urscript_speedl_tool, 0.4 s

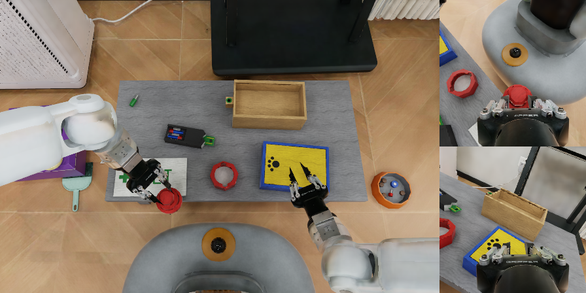R 206 811 234, -15 48 86, 89 -31 33, 27. L -142 796 152, 36 88 -31, -65 0 -76, 36. Camera 1198, 0 94 34, 100 0 0

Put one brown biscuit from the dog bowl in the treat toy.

speedl(in_tool([-0.066, 0.115, -0.039, -0.19, 0.03, 0.30]), a=5) # right
rq_move(185) # right
speedl(in_tool([0.000, 0.000, 0.000, 0.00, 0.00, 0.00]), a=5) # left
rq_move(255) # left
